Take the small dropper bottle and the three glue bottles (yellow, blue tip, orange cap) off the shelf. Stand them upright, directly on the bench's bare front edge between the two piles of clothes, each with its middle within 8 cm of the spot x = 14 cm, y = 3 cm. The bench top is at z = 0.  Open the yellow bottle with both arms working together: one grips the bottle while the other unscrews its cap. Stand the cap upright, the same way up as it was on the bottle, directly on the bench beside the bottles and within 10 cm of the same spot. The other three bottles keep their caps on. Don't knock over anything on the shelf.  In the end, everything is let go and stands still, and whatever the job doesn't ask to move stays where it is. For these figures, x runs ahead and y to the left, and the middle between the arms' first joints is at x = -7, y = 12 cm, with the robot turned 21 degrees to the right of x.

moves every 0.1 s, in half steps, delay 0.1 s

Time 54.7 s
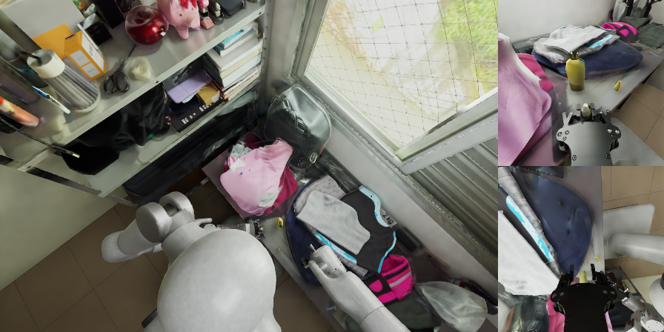C572 R563756238501600500416500445036e592644181 L520792267592538506507499400022e403712251

L502510504
L499508504
L497508503
L496508502
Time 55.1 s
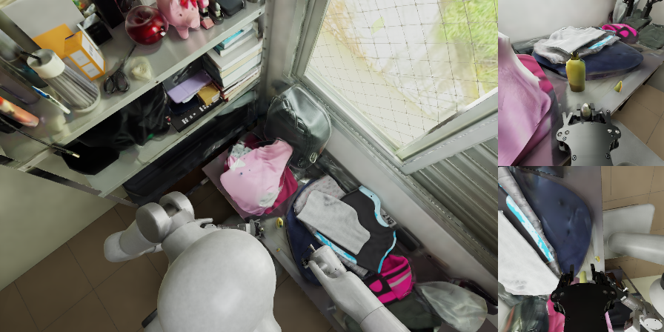C572 R563756238501600500416500445036e592644181 L521792267593537507507499400022e404713252

L495508503
L495508503
L495508503
L495508503
L495508503
L495508503500500503514
L495508503500500503513
L495508503500500503511
L499502504
hold
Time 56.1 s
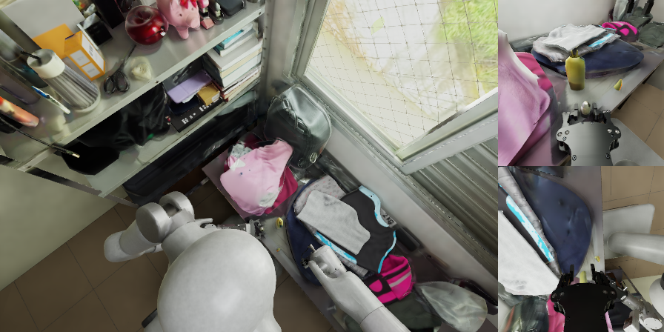C572 R563756238501600500416500445036e592644181 L520793267592538506507499400033e403712252

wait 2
L492484501
L480468499
L477452496
L480442496
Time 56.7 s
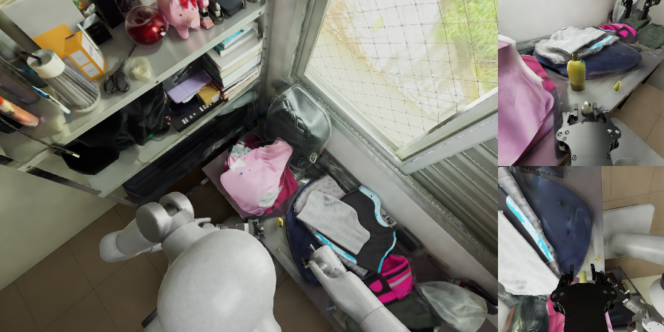C572 R563756238501600500416500445036e592644181 L517788267592538506507500400033e400709251

L491426495
L499416492498500499500
L511400496497500497500
L518394500497502497500
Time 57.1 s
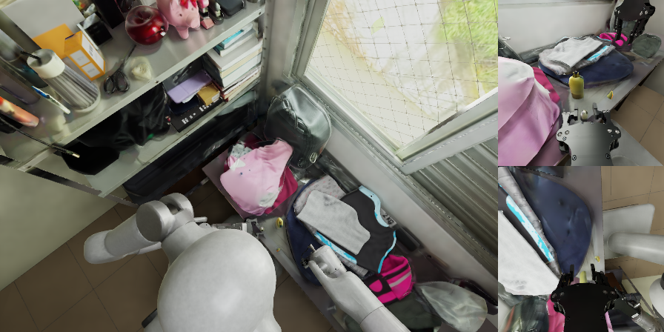C572 R563756238501600500416500445036e592644181 L517772266592538506507499400033e393701251

L524388518495502496500
L525388535495500496500
L520400565498498496500e491490508
L513414583497498497500e495500515
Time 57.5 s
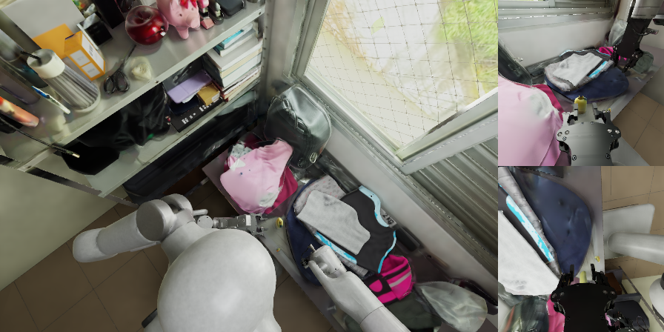C572 R563756238501600500416500445036e592644181 L522750273593536504506495400033e389697253

L503440585498496499500
L500456574
L494468569500496500500
L492468570
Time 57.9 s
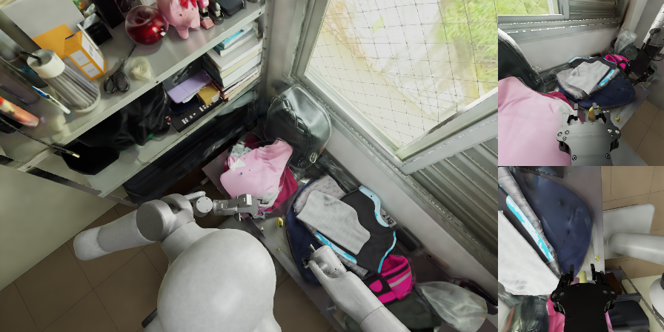C572 R563756238501600500416500445036e592644181 L522742287593536505508493401033e389697256

L488470569501496498500
L485472569
L481472565500496500500
L479472567500494503500
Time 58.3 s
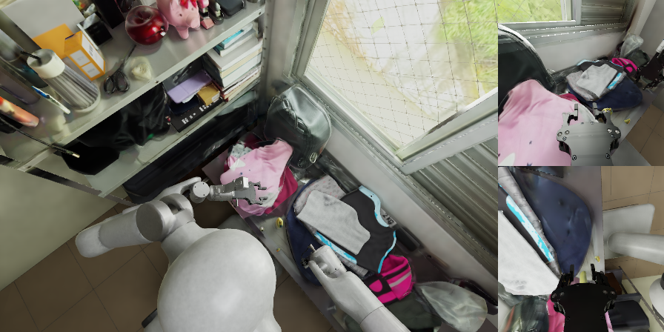C572 R563756238501600500416500445036e592644181 L519736301593535507511492401033e389698260

L476470564
L475466563500496500500
L470466562500494500500
L467466559502492501500
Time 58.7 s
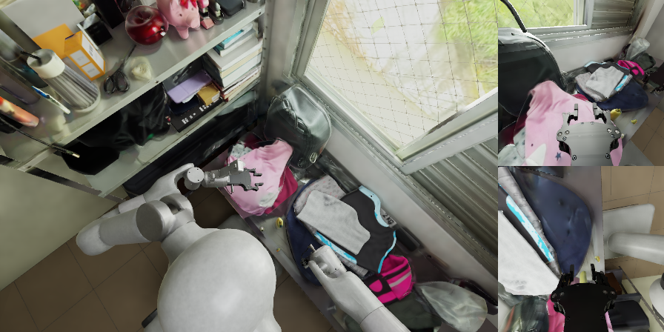C572 R563756238501600500416500445036e592644181 L514729315593536511515491401033e388697262

L466468555500492503500
L452456562500490503500
L440442572500490503500
L432434573503486503500
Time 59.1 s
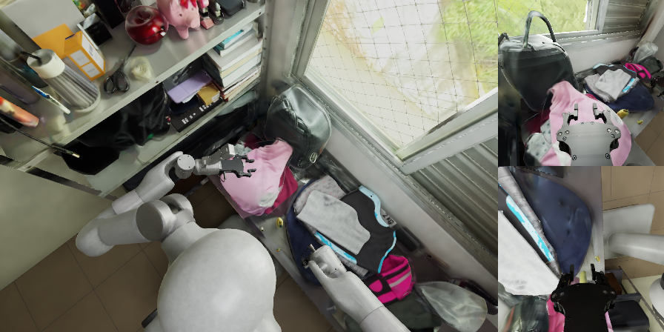C572 R563756238501600500416500445036e592644181 L504720327591537516521490403033e387695262

L427432569503484503500
L422430557500484503500
L419428551503482503500
L415428543503480503500e505500467
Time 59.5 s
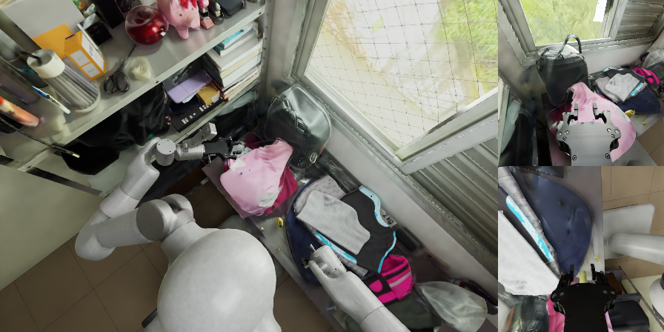C572 R563756238501600500416500445036e592644181 L489705340589538527532492406033e386693259

L415426537503480503500e506502468
L413422530504478501500
L411424523506478500500
L408426515504476501500
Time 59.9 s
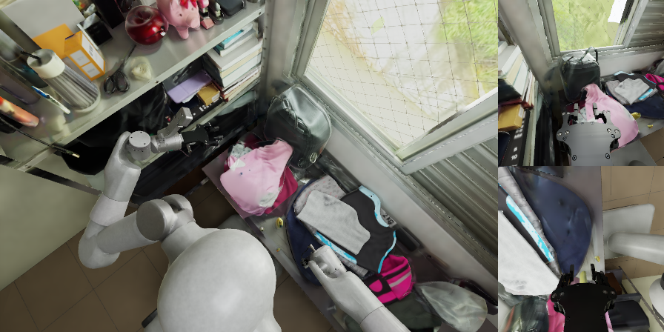C572 R563756238501600500416500445036e592644181 L472690346584538539545494411033e387692252

L404428510504474501500
L404428504506474500500
L402430500506472500500
L402430494506470500500
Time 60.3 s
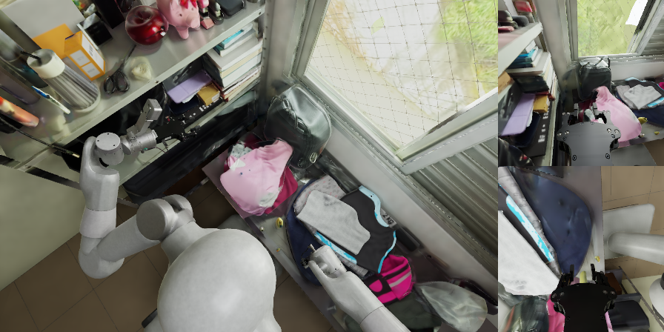C572 R563756238501600500416500445036e592644181 L456676347577536553558496418033e388691245

L400430490506470500500
L400432487506470500500
L400434485506470500500e510464445
L398436480506470500500e513460442
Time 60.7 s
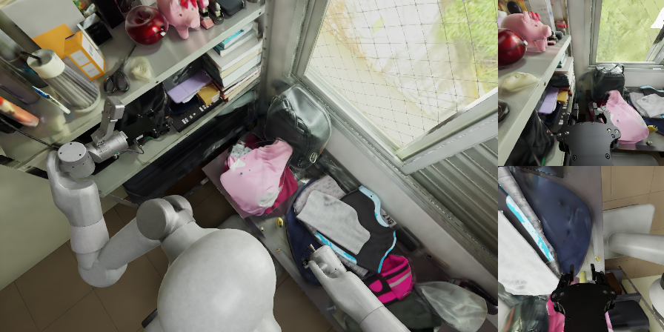C572 R563756238501600500416500445036e592644181 L434660344564532570574499433033e391688236

L394440479506468502500
L412450482506474500500
L428462485504478498500
L434468488503480497500
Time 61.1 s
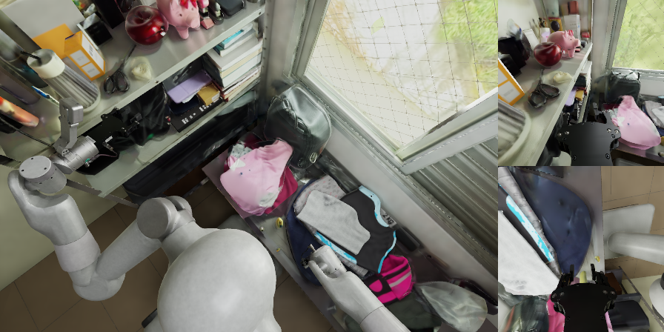C572 R563756238501600500416500445036e592644181 L416650340550529582585501448033e393683229

L432468486503480500500
L431470488503480500500e507478477
L431472491501480498500e507478480
Re500500497 L457484495501486498500e500498497
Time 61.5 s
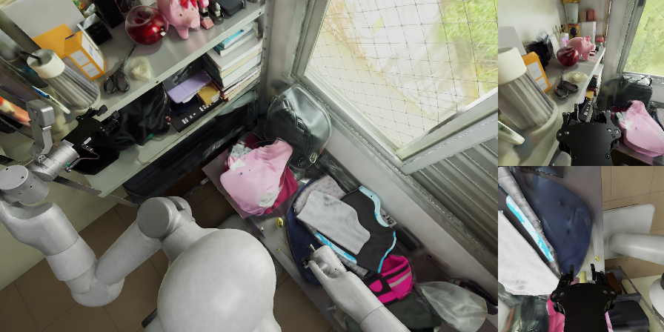C572 R563756238501600500416500445036e592644181 L404644338540527588591501458033e394681226

L457486495501486498500
L444480494503484500500
L459484496503488500500
L463488497501490498500
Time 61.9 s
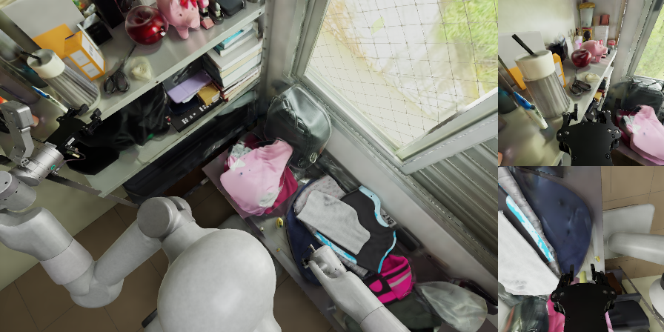C572 R563756238501600500416500445036e592644181 L394640337531525592595501468033e394679225

L457490497501488498500e502488491
L456488496500486500500
L471494496500492500500
L476496497500494500500
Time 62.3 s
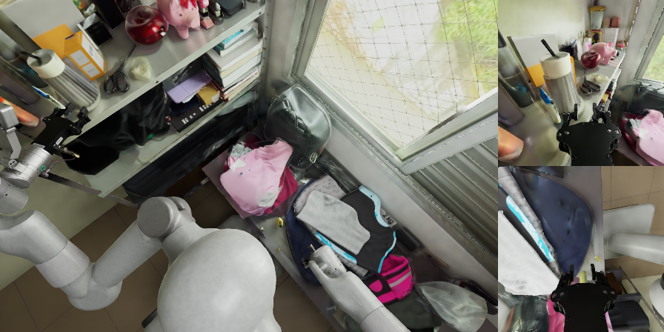C572 R563756238501600500416500445036e592644181 L388638337525524594597501474033e394678224

L477496499500494500500
L479496500500494500500
L482498500500494500500
L483498498
